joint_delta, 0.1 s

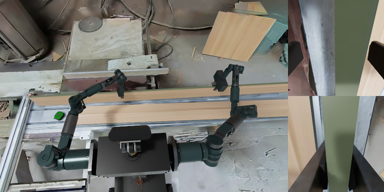R joints -35 39 62 -49 52 99 -107, 553 -692 135, -1 0 -100, 100 0 -1, 15. L joints 5 95 5 -50 -90 84 35, 560 101 133, -1 0 -100, -100 0 1, 80. Camera -120 -41 1328, 47 -3 -88, -6 -100 0

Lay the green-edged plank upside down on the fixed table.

R500500500500500500500485 L498560507550494496490500
